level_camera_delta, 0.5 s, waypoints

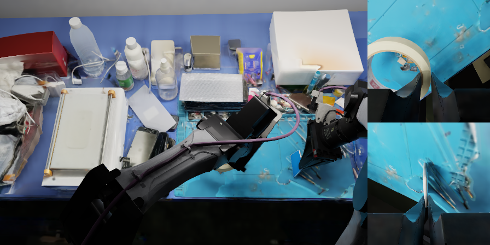R 265 833 298, -48 88 2, 88 48 -1, 4. L 95 777 295, 31 89 33, 73 -1 -68, 13. Camera 867, -4 89 45, 100 5 0

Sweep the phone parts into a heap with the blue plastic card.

R500500500500500500496 L497534496497499504487
